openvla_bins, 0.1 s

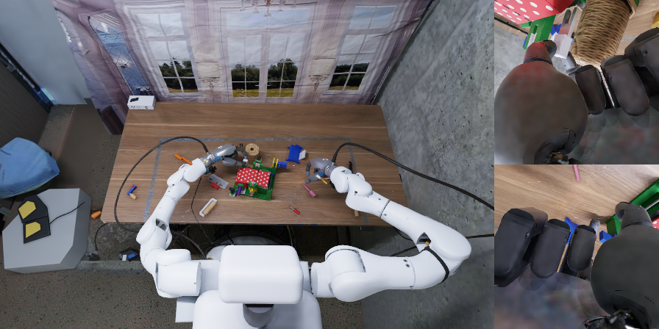R 263 59 1275, -17 59 79, -27 74 -61, 27, tips -65 -142 233, -61 -175 232, -26 -135 139, -12 -144 129, 5 -151 122. L -5 -18 1395, 70 46 54, 21 -86 46, 10, tips -64 158 216, -64 176 215, -32 147 125, -13 153 117, 9 153 118. Camera 1335, 1 -48 -88

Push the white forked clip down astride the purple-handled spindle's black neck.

128 128 128 128 128 128 78 128 128 128 128 128 128 128 128 128 128 128 128 128 128 128 128 128 129 128 128 128 0 128 128 128 128 128 128 128 128 128 128 128 128 128 128 128
